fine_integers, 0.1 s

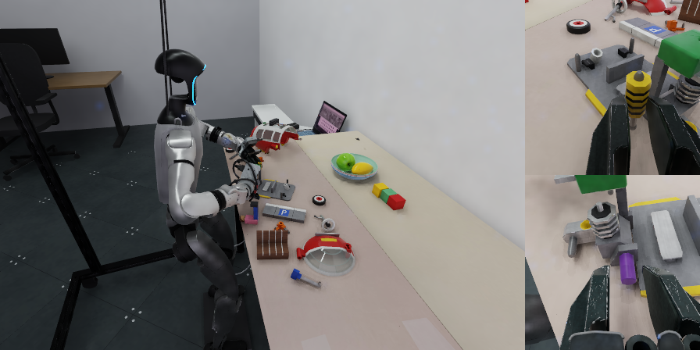R 216 -59 42, 41 80 -43, 84 -52 -17, 21. L 266 55 58, 36 -91 -20, -92 -38 6, 13. Camera 69 -845 587, 20 83 -53, 97 -23 0
21631,-5908,4240,-19949,-9744,-11279,2127,26614,5459,5817,16818,-10648,13103,1297

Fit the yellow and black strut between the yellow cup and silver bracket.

21641,-5900,4257,-19931,-9739,-11302,2167,25587,5298,6316,16537,-8918,12896,0
